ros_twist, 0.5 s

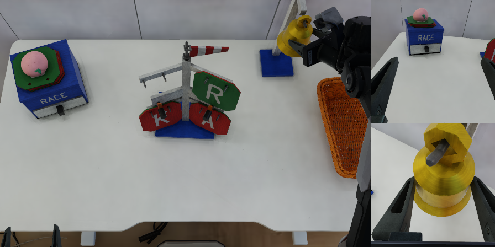R 581 -275 234, 76 42 -50, 49 -87 0, 63. L 116 341 226, 100 5 5, 5 -100 8, 97. Camera 39 25 1035, 36 0 -93, -1 -100 0

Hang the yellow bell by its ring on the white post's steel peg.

right_twist: {linear: {x: 0.000, y: -0.003, z: 0.001}, angular: {x: 0.00, y: -0.01, z: 0.01}}
right_gripper: {position: 0.022}
left_twist: {linear: {x: 0.000, y: 0.000, z: 0.000}, angular: {x: 0.00, y: 0.00, z: 0.00}}
left_gripper: {position: 0.097}
